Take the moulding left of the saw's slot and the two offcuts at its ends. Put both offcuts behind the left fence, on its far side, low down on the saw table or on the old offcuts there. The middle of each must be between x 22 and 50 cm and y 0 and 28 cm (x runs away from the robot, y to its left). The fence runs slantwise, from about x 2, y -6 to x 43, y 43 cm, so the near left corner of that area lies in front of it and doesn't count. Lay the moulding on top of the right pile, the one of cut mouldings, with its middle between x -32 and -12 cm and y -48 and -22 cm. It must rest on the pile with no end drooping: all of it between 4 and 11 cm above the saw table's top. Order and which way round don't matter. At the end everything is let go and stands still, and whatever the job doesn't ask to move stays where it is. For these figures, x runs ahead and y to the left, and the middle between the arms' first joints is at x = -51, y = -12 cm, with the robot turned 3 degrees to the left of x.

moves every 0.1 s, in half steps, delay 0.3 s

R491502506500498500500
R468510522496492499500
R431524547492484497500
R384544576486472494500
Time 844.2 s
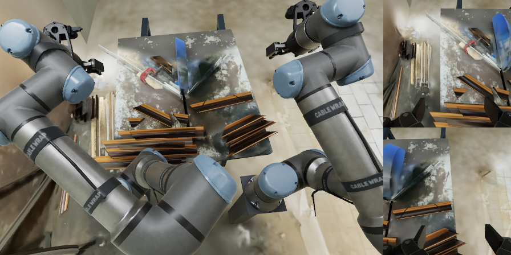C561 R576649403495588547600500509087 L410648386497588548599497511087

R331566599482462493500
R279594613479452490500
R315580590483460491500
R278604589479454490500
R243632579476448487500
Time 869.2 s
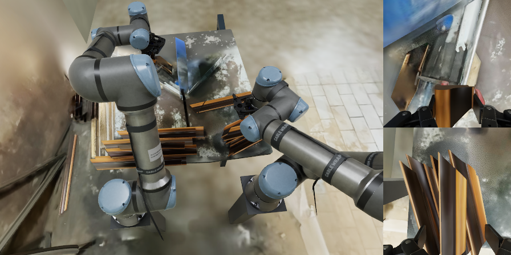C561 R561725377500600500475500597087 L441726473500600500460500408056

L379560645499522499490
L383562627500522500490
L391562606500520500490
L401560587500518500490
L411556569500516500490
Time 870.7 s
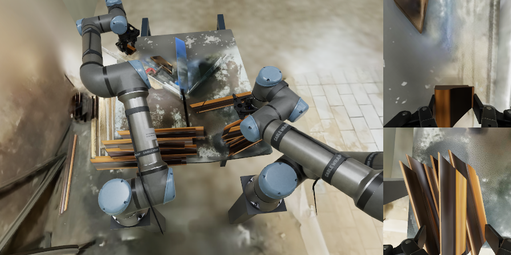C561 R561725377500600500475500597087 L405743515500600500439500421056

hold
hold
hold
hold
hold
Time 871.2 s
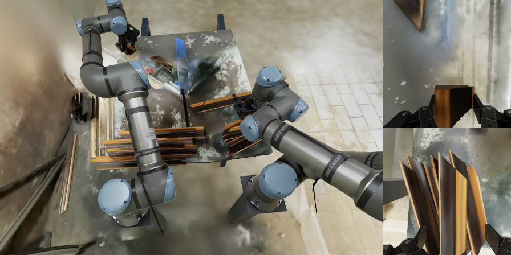C561 R561725377500600500475500597087 L404744515500600500439500421056

L501508499
L501518499
L501528499
L501534499
L500532500
L500530500
L500524500
L500518500
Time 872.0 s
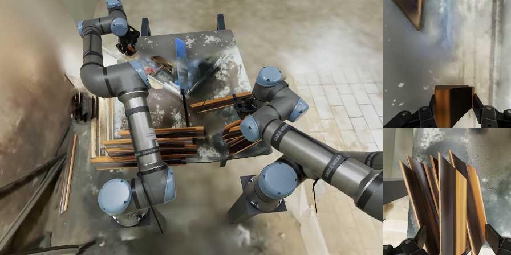C561 R561725377500600500475500597087 L404746515500600500439500421056

L501514499500500500517
L501510499500500500517
L501508499500500500517
L501504499500500500517
L500498500500500500513
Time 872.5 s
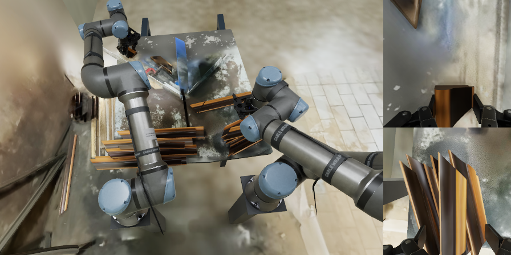C561 R561725377500600500475500597087 L404750515500600500439500421056

L500490500
L500480500
L500468500
L500460500
L500452503
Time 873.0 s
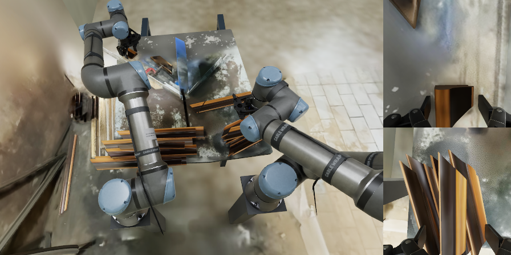C561 R561725377500600500475500597087 L404750515500600500439500421073

L500448503
L500446503
L500446503
L499446501
L499456501
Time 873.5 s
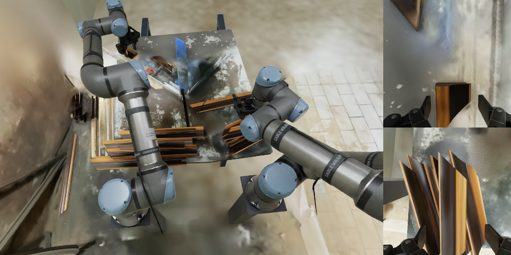C561 R561725377500600500475500597087 L404746515500600500439500421073

L499468501
L499476501
L499484501
L500486503
L500488503
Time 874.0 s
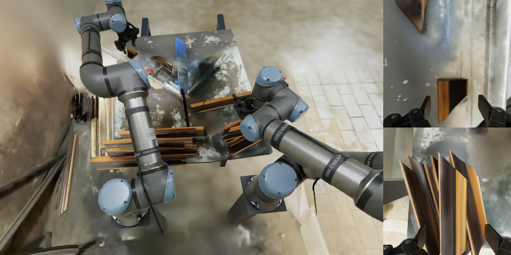C561 R561725377500600500475500597087 L404741515500600500439500421073

L499490501
L500492500
L500496500
hold
hold
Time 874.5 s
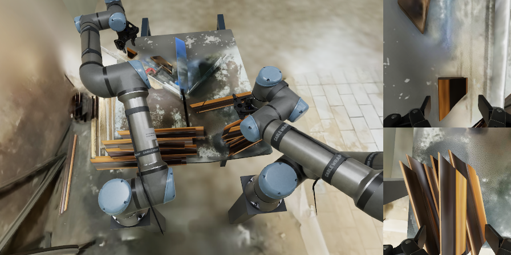C561 R561725377500600500475500597087 L404739515500600500439500421073

L501504499
L500504500
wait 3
L499500499
L497498494500494500500
L495494486500488500500
L492486474500482500500
L488474462500474500500
L485468447500466500500
L483464433500460500500
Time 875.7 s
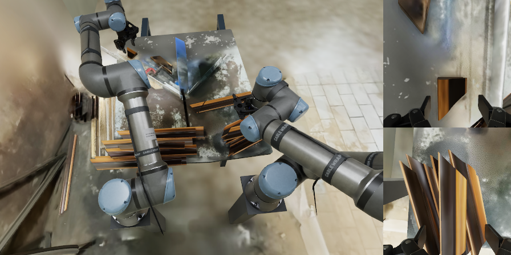C561 R561725377500600500475500597087 L404739514500600500441500420073

L483462416500452500500
L485462398500448500500
L487462380500442500500
L491464361500438500500
L497468342500434500500
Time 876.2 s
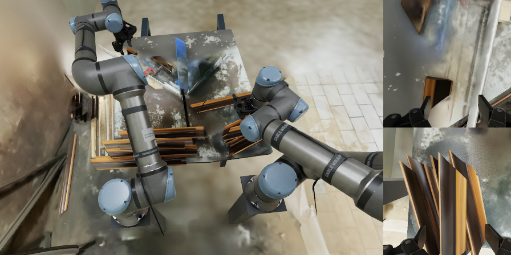C561 R561725377500600500475500597087 L402735506500600500456500410073

L503472325500430500500
L511480306500428500500
L519486292500428500500
L527496280500428500500
L535504271500428500500
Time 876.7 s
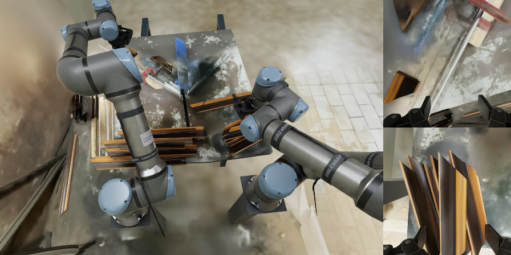C561 R561725377500600500475500597087 L401730485500600500487500401073

L541512266500428500500
L547520263500430500500
L554528265500432500500
L556534270500434500500
L559538279500438500500
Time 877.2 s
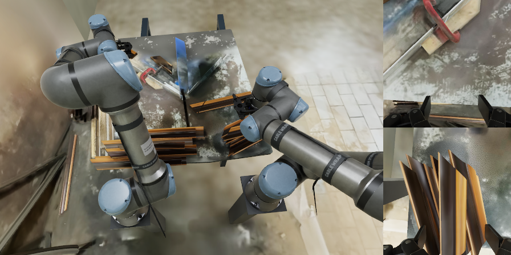C561 R561725377500600500475500597087 L404729453500600500524499403073

L559542293501444501500
L557542311501450501500
L553540333500456500500
L546536358500462500500
L537532386500470500500
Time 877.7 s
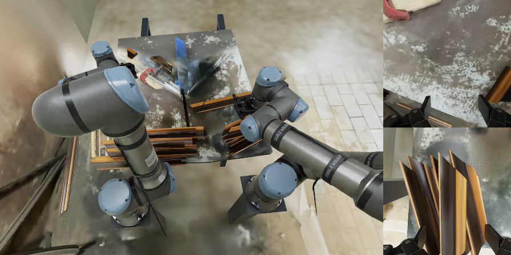C561 R561725377500600500475500597087 L413734419500600500555500416073

L527524418500478500500
L518516447500486500500
L509508469500492500500
L506504483
L503502492
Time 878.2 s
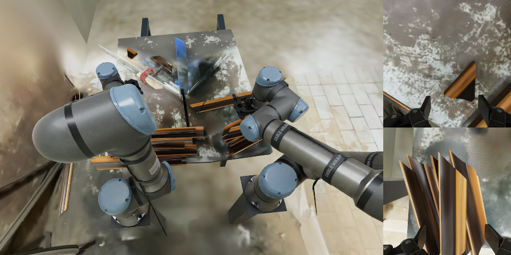C561 R561725377500600500475500597087 L419739399500600500569500428073

L501500496
hold
hold
hold
hold
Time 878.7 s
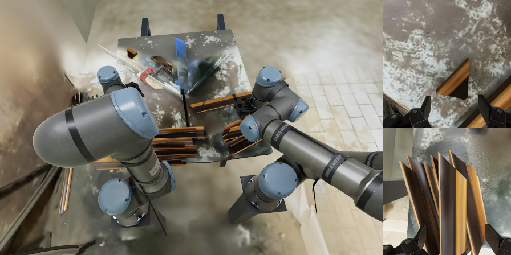C561 R561725377500600500475500597087 L420740396500600500571500430073

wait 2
L499508501500500500506
L499516501500500500506
L499524501500500500506
L499530501500498500506
L499536501
L499540501
L500544500
L500546500
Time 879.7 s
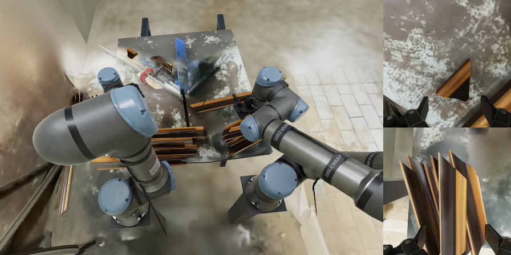C561 R561725377500600500475500597087 L420742397500600500571500430079

L500540500
L500534500
L500524500
L501518499
L501512499499500501460
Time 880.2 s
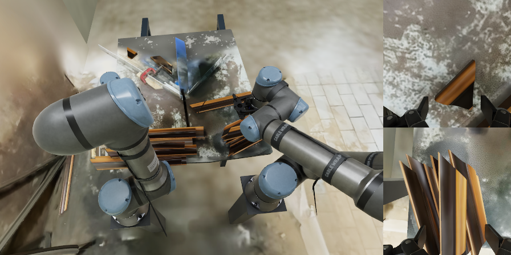C561 R561725377500600500475500597087 L420748397500600500572500430079

L501510499499500501460
L501506499499502501460
L501504499
L500504500499502499466
L501504499499500499470
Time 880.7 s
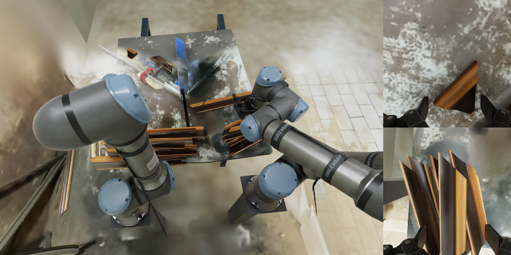C561 R561725377500600500475500597087 L420750397500600500572500431071

L501498499499500499470
L501494499499500499470
L501484499
L501474499
L499464501
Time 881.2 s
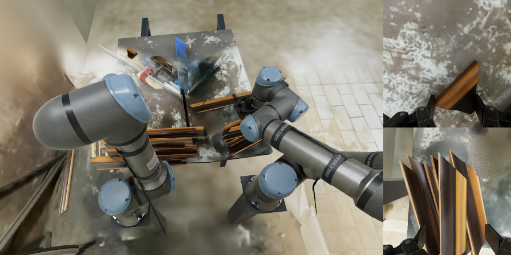C561 R561725377500600500475500597087 L420750397500600500572500430060

L499460501
L499458501
L499456501
L499456501
L499456501
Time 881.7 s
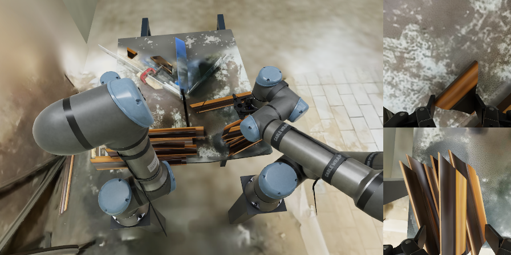C561 R561725377500600500475500597087 L420747396500600500572500430060

L500466503
L500476503
L500486503
L501492501
L501496501
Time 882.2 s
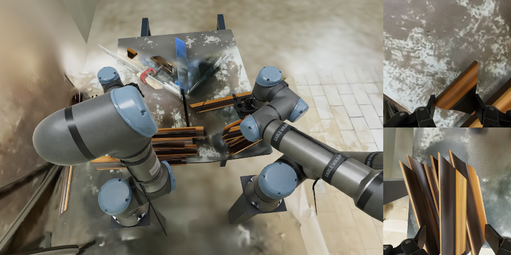C561 R561725377500600500475500597087 L420741397500600500572500430060

hold
hold
hold
hold
L497500506
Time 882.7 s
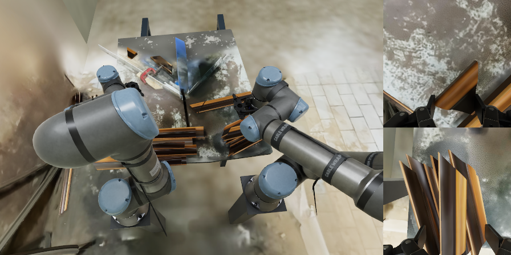C561 R561725377500600500475500597087 L420739397500600500572500430060

L494496523
L486488549500502500490
L479482582500504500490
L472474618500508500490
L468470651500510500490
L467468679500512500490
L467470702500512500490
L471474720500514500490
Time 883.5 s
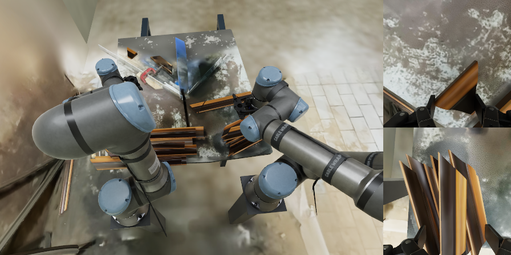C561 R561725377500600500475500597087 L417737406500600500571500429060

L476480734500514500490
L484488740500514500490
L493498740500514500490
L503506736499516499490
L512516725499516499490
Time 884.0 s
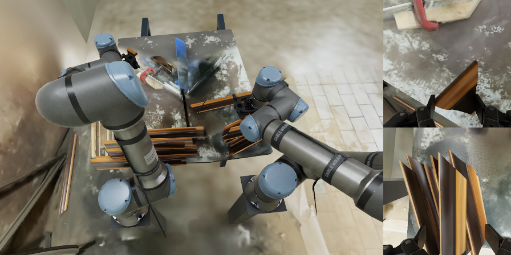C561 R561725377500600500475500597087 L413732436500600500566500425060

L520524711497514500490
L526530691499514501490
L531534670499512501490
L531536645500512500490
L530534621500510500490
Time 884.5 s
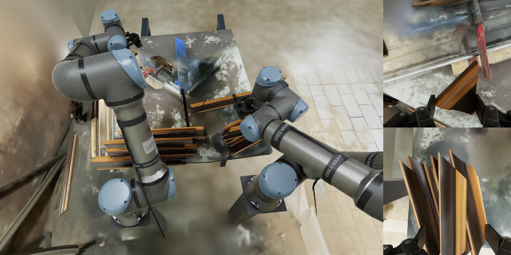C561 R561725377500600500475500597087 L413732472500600500560500420060

L527532594500508500490
L521526565500506500490
L515518541
L508514523
L503510511
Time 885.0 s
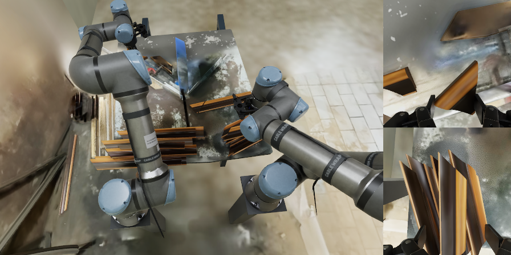C561 R561725377500600500475500597087 L417736493500600500555500416060

L501508504
L500506500
L500506500
L500504500
L500504500
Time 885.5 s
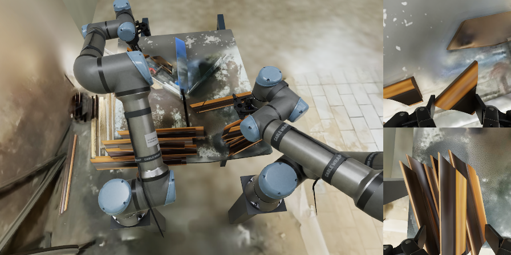C561 R561725377500600500475500597087 L419738497500600501554500416060

hold
hold
hold
hold
hold
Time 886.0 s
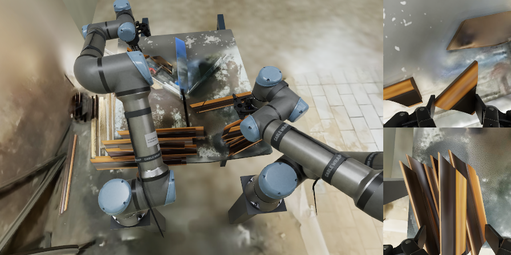C561 R561725377500600500475500597087 L419738497500600500554500416060

L499508499
L499520499
L499530499
L499538499
L499542499
L499544499
L499544499
L499544499
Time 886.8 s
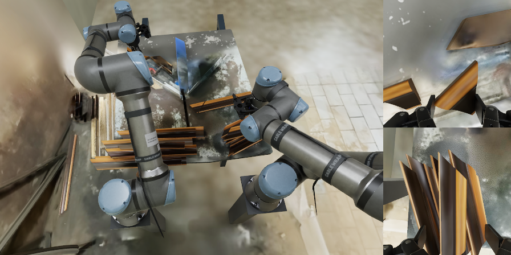C561 R561725377500600500475500597087 L419741497500600500554500416060

L500538500
L500532500
L499524499
L499518499
L499514499499500499518
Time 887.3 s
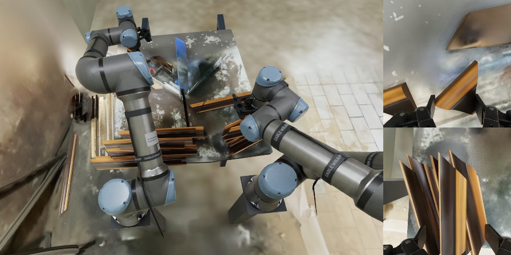C561 R561725377500600500475500597087 L419747497500600500554500416060

L499510499499500499518
L499508499500500500518
L500504500500500500518
L499498501500500500513
L499492499
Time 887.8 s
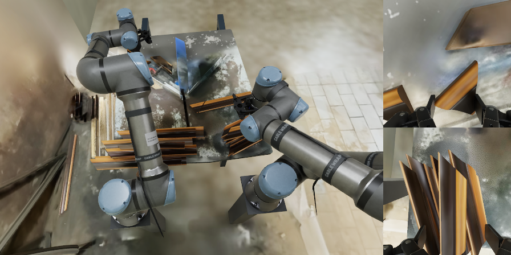C561 R561725377500600500475500597087 L419750497500600500554500416062

L499482499
L499472499
L499462501500500500510
L499452501500500500510
L499450501501500501510
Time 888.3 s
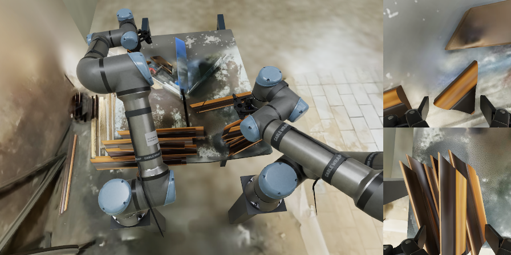C561 R561725377500600500475500597087 L419750497500600500554500416078

L499448501501500501510
L499448501
L499448501
L500448503
L501448501
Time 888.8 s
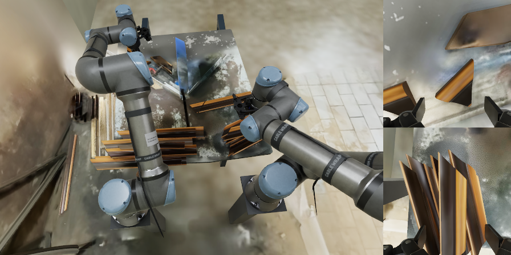C561 R561725377500600500475500597087 L419745497500600499554499416087

L501458501
L501468501
L501478501
L501486501
L501488501
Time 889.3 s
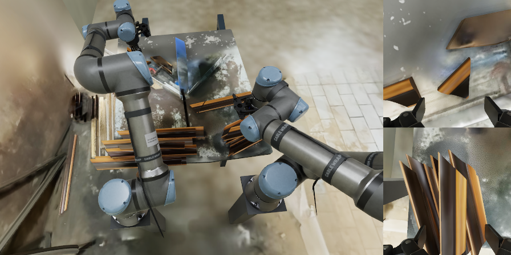C561 R561725377500600500475500597087 L419738497500600499554500416087

L501490501
L500492500
L500494500
hold
hold
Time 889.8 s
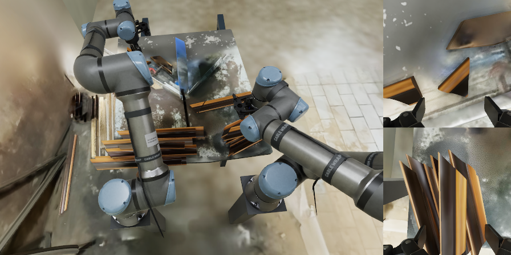C561 R561725377500600500475500597087 L419737497500600500554500416087

hold
hold
hold
hold
hold
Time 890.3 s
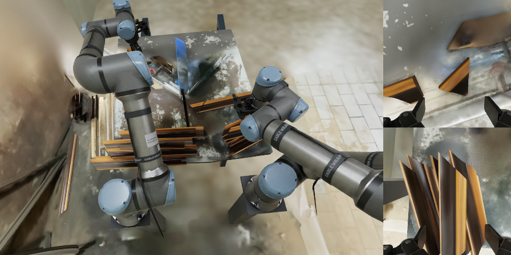C561 R561725377500600500475500597087 L419736497500600500554500416087

hold
hold
hold
hold
hold
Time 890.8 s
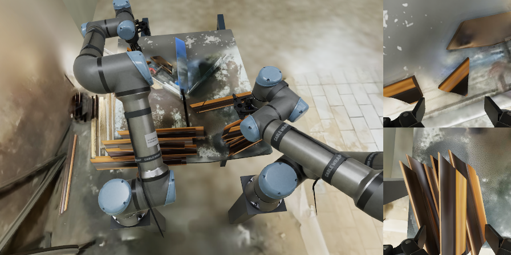C561 R561725377500600500475500597087 L419736497500600500554500416087

hold
hold
hold
hold
hold
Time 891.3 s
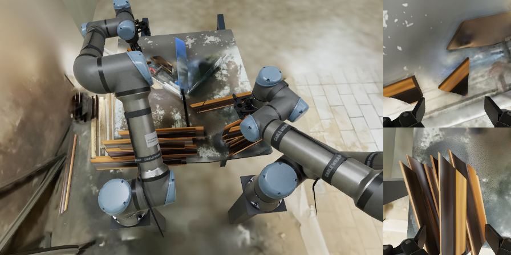C561 R561725377500600500475500597087 L419736497500600500554500416087

done
